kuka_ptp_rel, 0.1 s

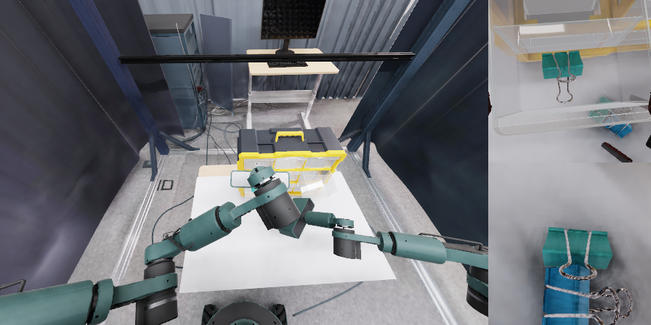R joints 151 -59 0 99 22 -37 -146, 537 -137 66, 39 54 -74, 81 -59 0, 68. L joints -126 -132 156 -76 26 106 -59, 573 -52 266, 51 -7 -86, -7 -100 4, 62. Base. Camera 261 -2 754, 63 0 -78, 0 -100 0

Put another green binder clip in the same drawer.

R: GRIP(65.7)
L: PTP_REL {A1 2.88, A2 1.21, A3 0.01, A4 -4.23, A5 1.73, A6 -1.12, A7 4.32}
L: GRIP(62.5)
